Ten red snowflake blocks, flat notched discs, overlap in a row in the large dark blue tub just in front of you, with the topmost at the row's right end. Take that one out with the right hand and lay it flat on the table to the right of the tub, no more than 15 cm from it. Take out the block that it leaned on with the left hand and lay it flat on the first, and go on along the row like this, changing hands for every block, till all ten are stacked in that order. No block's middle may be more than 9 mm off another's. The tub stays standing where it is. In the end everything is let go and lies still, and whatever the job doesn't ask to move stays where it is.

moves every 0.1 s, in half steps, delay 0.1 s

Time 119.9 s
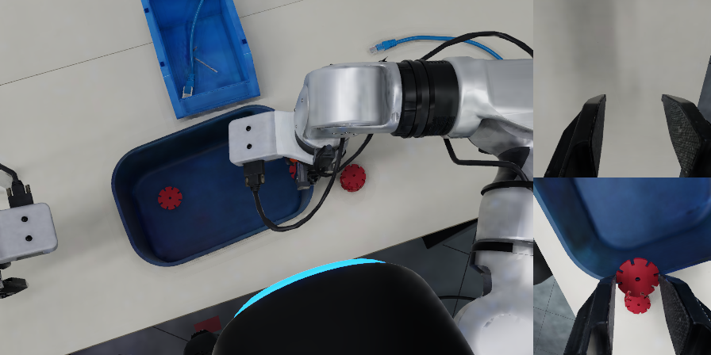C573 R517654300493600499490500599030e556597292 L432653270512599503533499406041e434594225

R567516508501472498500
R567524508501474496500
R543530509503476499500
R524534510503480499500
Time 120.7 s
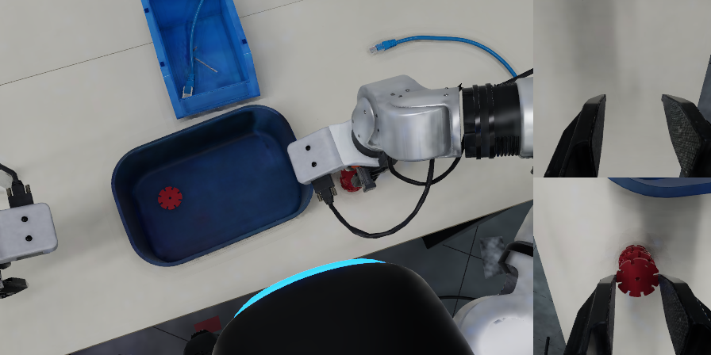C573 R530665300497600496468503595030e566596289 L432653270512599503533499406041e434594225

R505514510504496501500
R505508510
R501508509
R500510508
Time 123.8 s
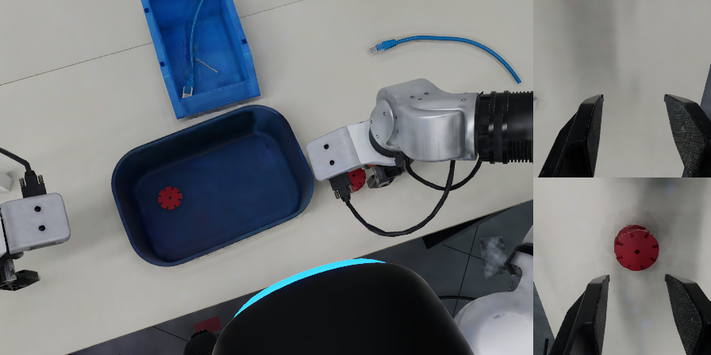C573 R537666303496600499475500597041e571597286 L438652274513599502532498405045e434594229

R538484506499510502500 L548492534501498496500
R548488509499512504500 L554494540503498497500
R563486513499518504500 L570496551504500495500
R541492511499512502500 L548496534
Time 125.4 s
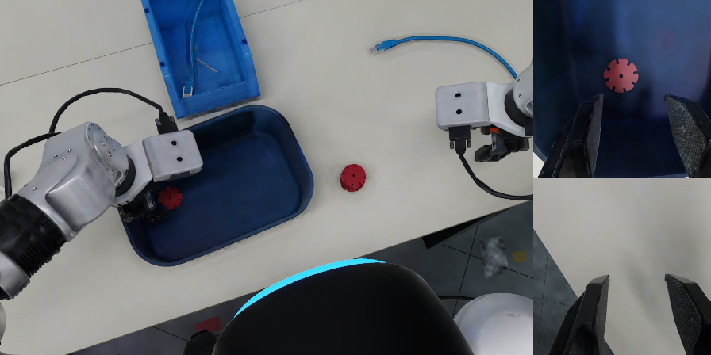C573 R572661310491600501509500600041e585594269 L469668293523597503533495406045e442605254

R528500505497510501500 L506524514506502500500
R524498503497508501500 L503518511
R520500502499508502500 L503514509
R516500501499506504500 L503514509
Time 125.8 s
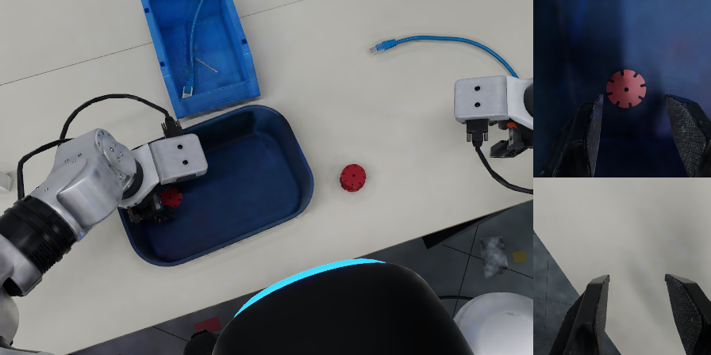C573 R575661311491600501512500599041e586594269 L469671294524597504533496406045e443608255

R512500502499506504500 L501508509
R506500502 L500508506
L500510506
L501512504
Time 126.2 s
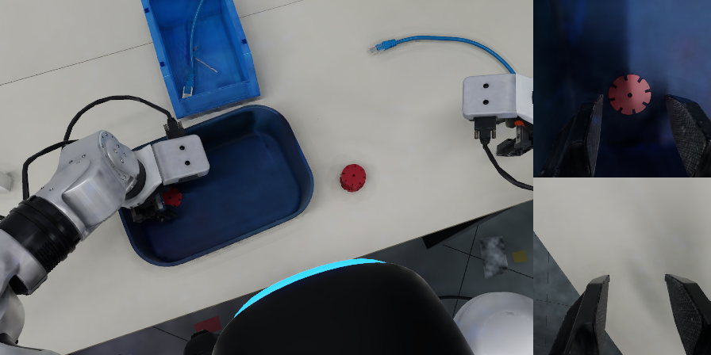C573 R576661311490600501513500599041e586594269 L470674295524597505534496406045e443609256

L500508506
L500502506
hold
hold
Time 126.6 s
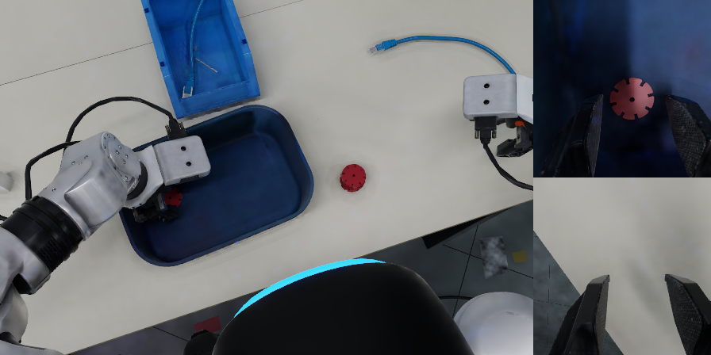C573 R577661311490599501514501599041e586594269 L470674295524597505533497406045e443610256

hold
hold
L500502500501500503481
L499500502501500503481
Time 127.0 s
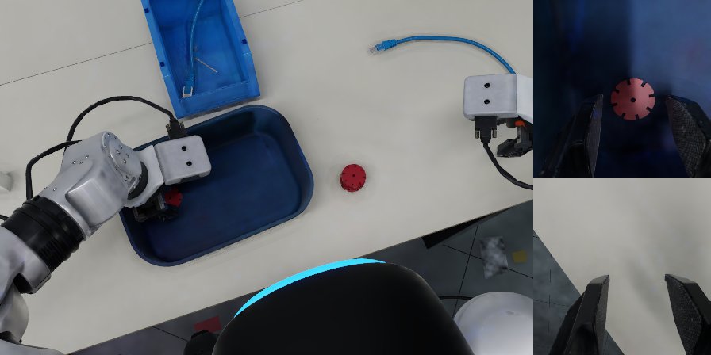C573 R577661311490599501514501599041e586594269 L470674295524597506533497406038e443610256

L497500501501500503488
hold
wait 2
L530472505500500500506
L561442507
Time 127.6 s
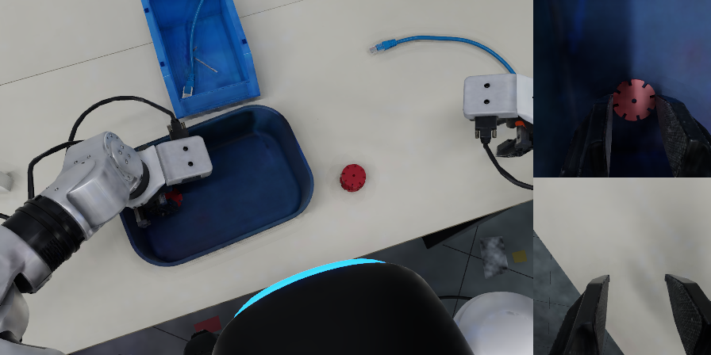C573 R577661311490599501514501599041e586594269 L471672296521597507533499406030e445608258

L585432504
L587440504
L579452502
L577454503
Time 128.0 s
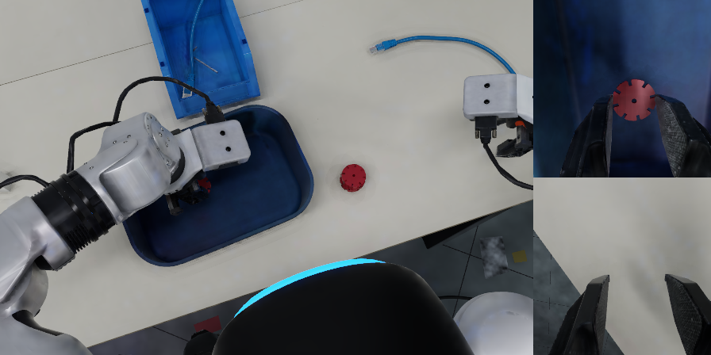C573 R577661311490599501514501599041e586594269 L485663297521598506532499405030e451605264

L579456504
L580458506
L580462506
L582464507
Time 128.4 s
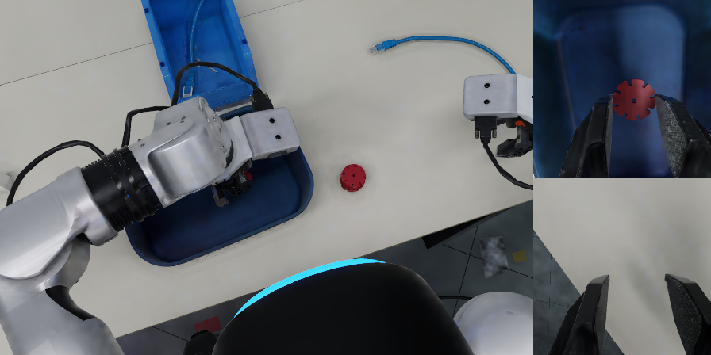C573 R577661311490599501514501599041e586594269 L499658299521598506532499405030e461604269

L580466506
L581472509
L581476509
L582480507
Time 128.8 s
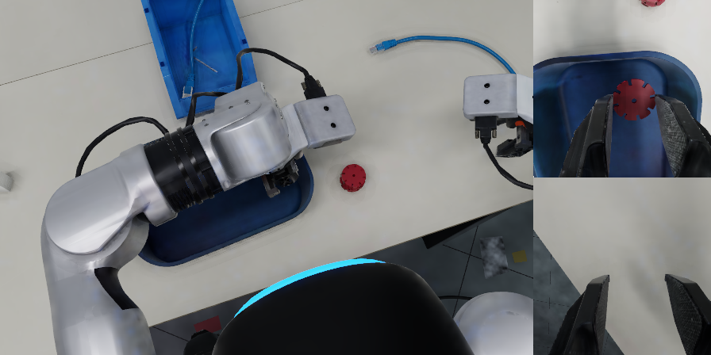C573 R577661311490599501514501599041e586594269 L514654300521598506531499405030e474603273

L579494508
L579506508
L576514511
L544506514
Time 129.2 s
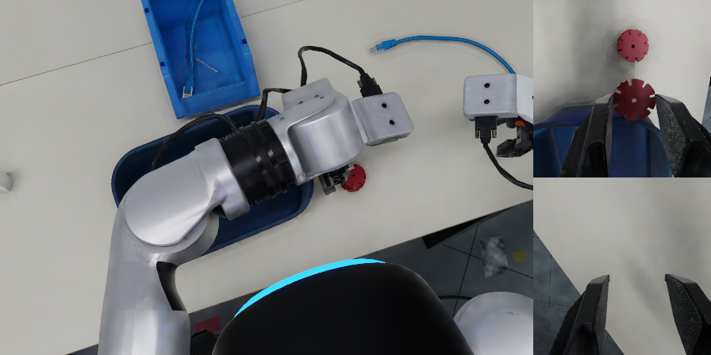C573 R577661311490599501514501599041e586594269 L528656300522597505532498405030e486604273

L524518512
L512528510
L517536505
L511530504
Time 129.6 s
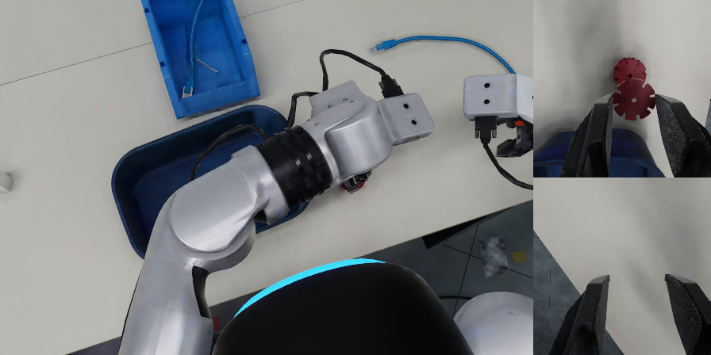C573 R577661311490599501514501599041e586594269 L531661301523597505533497406030e492606272

L509524505
L507520504
L508518502
L506514502
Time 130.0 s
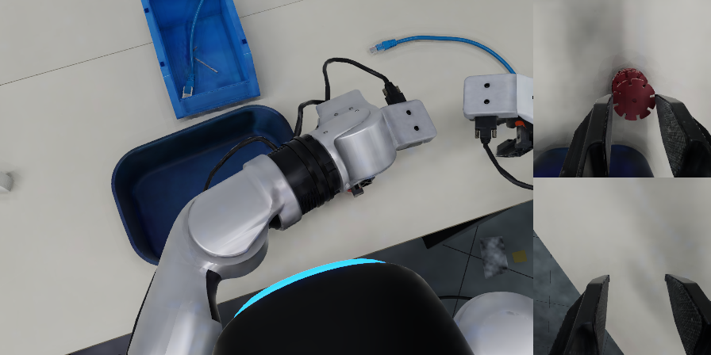C573 R577661311490599501514501599041e586594269 L532665301523597506533498406030e494608271

L504514501
L499514502
L500514500
L500508500
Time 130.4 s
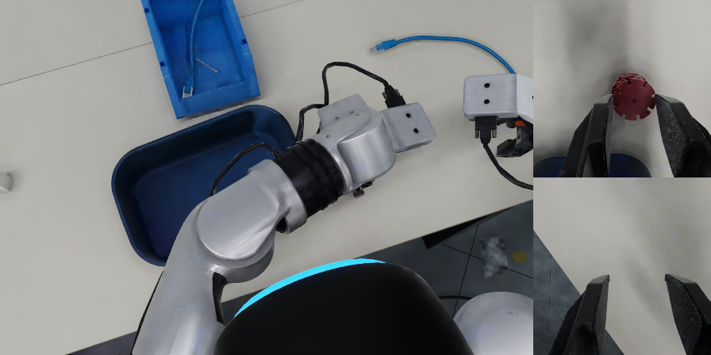C573 R577661311490599501514501599041e586594269 L533667302523597506534498406030e495610270

hold
hold
hold
hold
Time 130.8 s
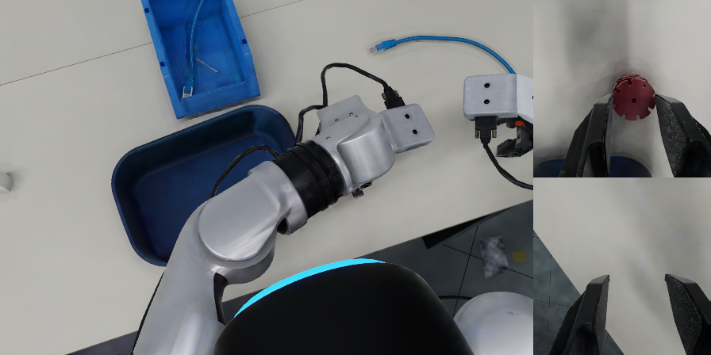C573 R577661311490599501514501599041e586594269 L533668302523597506533499406030e496610270

hold
L501502498500500500514
L500504500500500500511
L500504500500500500506
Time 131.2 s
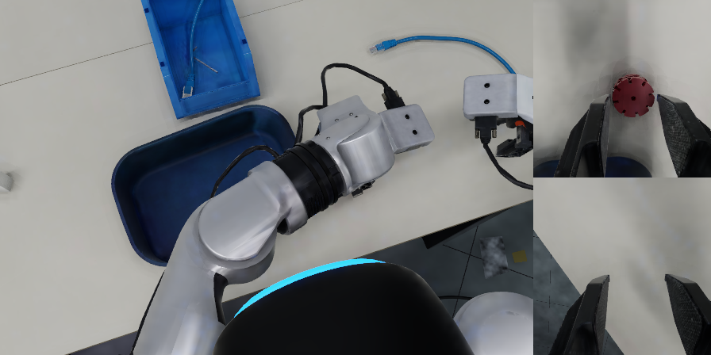C573 R576661311490599501514501599041e586594269 L533668302523597506533498406041e496610270

hold
hold
hold
L488460498
L474418496
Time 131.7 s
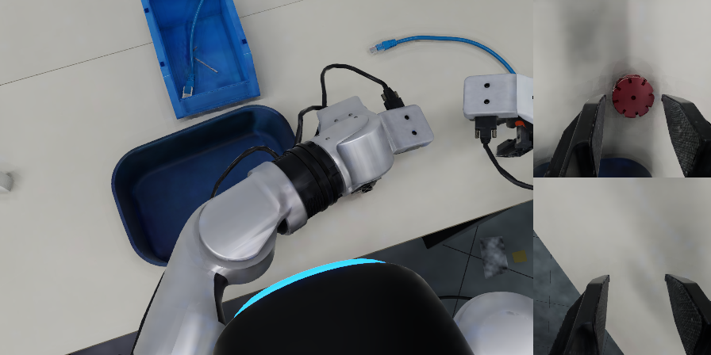C573 R576661311490599501514501599041e586594269 L532667302522597507533499406041e493608271

L457392491
L452394481
L469432480494502498500
L493468483495502496500
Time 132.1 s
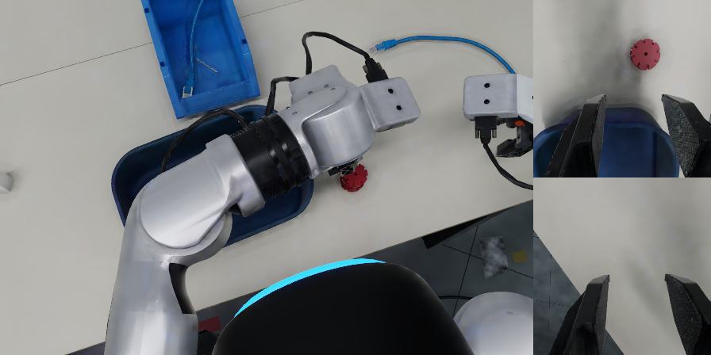C573 R576661311490599501514501599041e586594269 L522650303521597509534501406041e486600273

L508492488
L506494495
L503494497
L503496497
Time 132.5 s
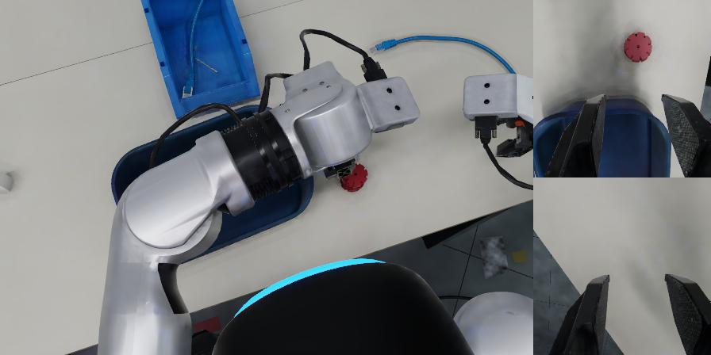C573 R576661311490599501514501599041e586594269 L523649301522597507533499406041e484599273

L503496499
hold
hold
hold
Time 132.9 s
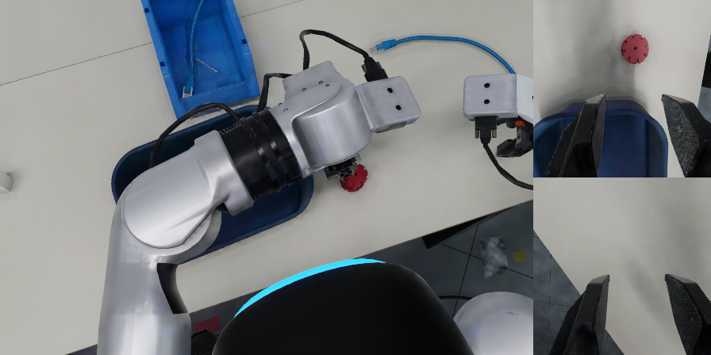C573 R576661311490599501514501599041e586594269 L523649301523597506533498406041e484599273

hold
hold
hold
hold
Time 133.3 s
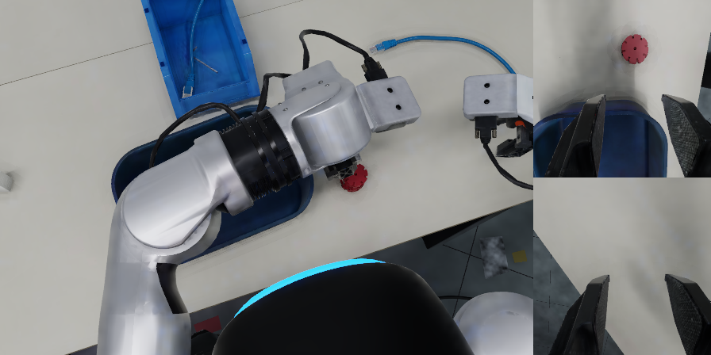C573 R576661311490599501514501599041e586594269 L523649301523597506533498406041e484599273

hold
hold
hold
hold
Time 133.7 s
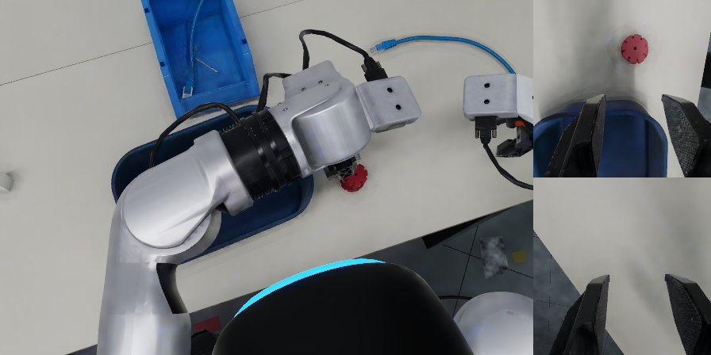C573 R576661311490599501514501599041e586594269 L523649301523597506533498406041e484599273

hold
hold
hold
hold
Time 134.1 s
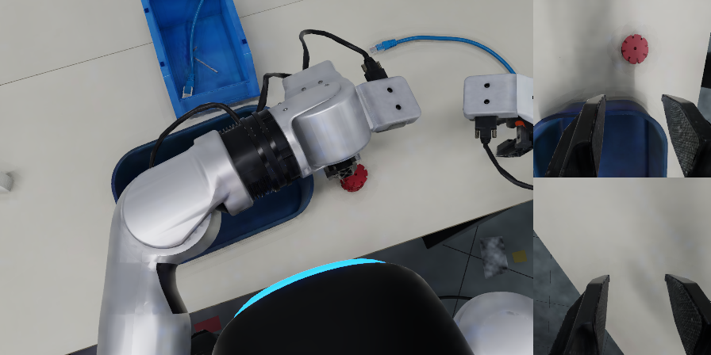C573 R576661311490599501514501599041e586594269 L523649301523597506533498406041e484599273

done
